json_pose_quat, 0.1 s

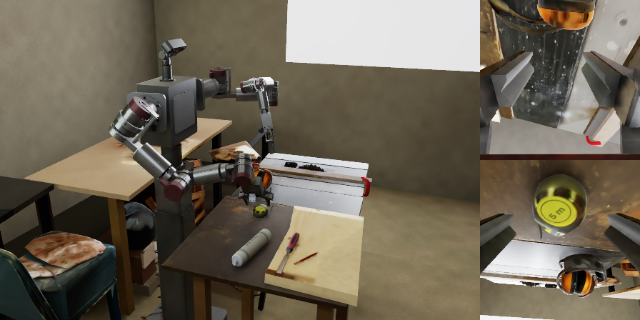R 427 -94 63, 0 59 -81, -99 -10 -7, 81. L 386 261 195, 26 -14 -96, -15 97 -18, 49. Camera 942 -1736 901, -32 88 -34, 94 34 0
{"right": {"position": [0.427, -0.094, 0.063], "rotation": [0.230, -0.714, 0.629, 0.205], "gripper": 0.081}, "left": {"position": [0.386, 0.261, 0.195], "rotation": [0.122, -0.088, 0.985, -0.083], "gripper": 0.049}}

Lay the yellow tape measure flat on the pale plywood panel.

{"right": {"position": [0.426, -0.087, 0.049], "rotation": [0.245, -0.716, 0.624, 0.196], "gripper": 0.082}, "left": {"position": [0.386, 0.261, 0.194], "gripper": 0.050}}
